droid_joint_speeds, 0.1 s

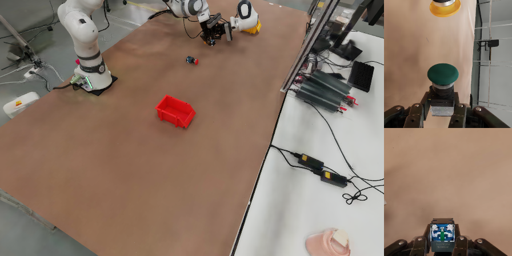R joints 66 43 -9 -93 -23 151 95, 428 105 81, 41 10 -91, -22 -95 -20, 34. L joints -3 48 -17 -102 -26 91 64, 338 239 56, -86 -35 -37, -36 -10 93, 36. Camera 862 -1149 865, -23 56 -80, 89 45 6

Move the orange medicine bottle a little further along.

[0.30, 0.09, -0.34, 0.05, -0.01, 0.09, 0.80, 1.00, 0.00, 0.00, 0.00, 0.00, 0.00, 0.00, 0.00, 1.00]
